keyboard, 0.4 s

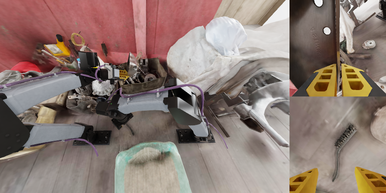R -134 546 167, -9 99 5, 67 2 74, 56. L -101 337 359, 96 24 17, 0 60 -80, 4. Camera 618, -1 84 54, 100 1 0

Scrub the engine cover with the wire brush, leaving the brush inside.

R> a1 x1 L> f1 x4
